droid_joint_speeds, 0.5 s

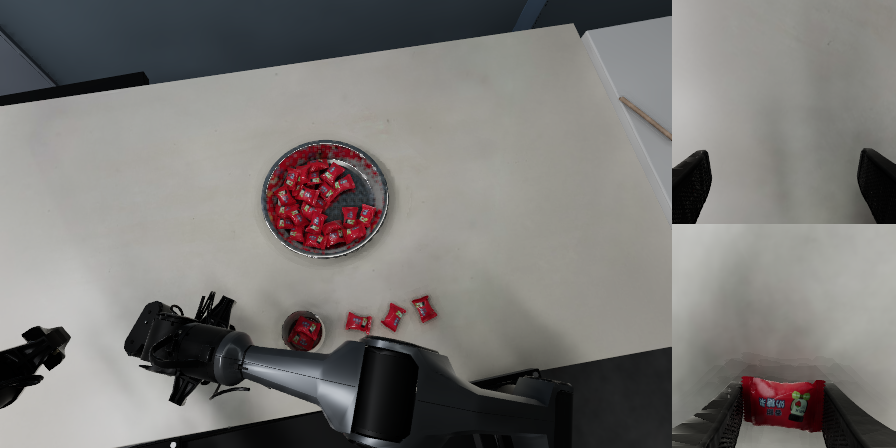R joints 68 135 -110 2 65 10, 175 157 29, 0 4 -100, 83 -56 -2, 43. L joints 24 54 -43 -1 60 -7, 202 367 160, 42 4 -91, 40 -90 14, 84. Camera 115 -43 760, 31 -5 -95, -18 -98 -1

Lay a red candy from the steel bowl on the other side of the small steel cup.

[-0.01, 0.00, -0.05, 0.01, 0.06, -0.01, 0.42, 0.00, 0.00, 0.00, 0.00, 0.00, 0.00, 0.16]
